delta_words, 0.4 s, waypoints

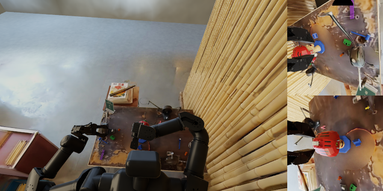R -1 984 524, 14 84 53, -97 0 26, 36. L -270 1012 499, 58 77 27, 5 -37 93, 36. Camera 1261, 2 75 66, 100 -2 0

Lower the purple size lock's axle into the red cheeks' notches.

R right 0 tipaway 0 close 1 L left 106 down 34 near 43 tipnear 3 ccw 27 tipright 7 open 1
